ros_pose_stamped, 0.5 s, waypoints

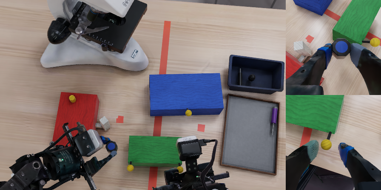R 161 -65 71, 37 19 -91, 29 -95 -8, 34. L 198 104 94, 45 -69 -56, -83 -55 0, 26. Camera 37 13 890, 35 3 -94, 9 -100 0
right_pose: {position: {x: 0.1610, y: -0.0654, z: 0.0713}, orientation: {x: -0.967, y: -0.135, z: -0.203, w: 0.071}}
right_gripper: {position: 0.0338}
left_pose: {position: {x: 0.1977, y: 0.1039, z: 0.0939}, orientation: {x: 0.779, y: -0.419, z: 0.411, w: 0.222}}
left_gripper: {position: 0.0258}

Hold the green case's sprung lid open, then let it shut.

right_pose: {position: {x: 0.1636, y: -0.0632, z: 0.0726}, orientation: {x: -0.966, y: -0.135, z: -0.206, w: 0.077}}
right_gripper: {position: 0.0045}
left_pose: {position: {x: 0.1976, y: 0.1039, z: 0.0938}, orientation: {x: 0.779, y: -0.419, z: 0.410, w: 0.222}}
left_gripper: {position: 0.0147}
